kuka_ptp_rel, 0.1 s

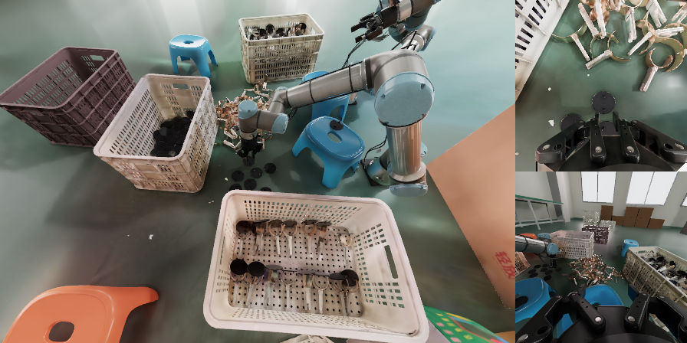R joints 130 -162 135 -111 -128 -155, 150 -224 423, 85 -11 -52, -9 -99 6, 87. L joints 69 -56 87 -121 -90 -131, 675 190 60, 0 1 -100, -94 -34 0, 32. Camera 679 757 837, -4 -52 -85, -100 7 0

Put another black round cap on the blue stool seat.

L: PTP_REL {A1 -0.02, A2 0.02, A3 -0.07, A4 0.05, A5 0.00, A6 0.01}
L: GRIP(31.5)
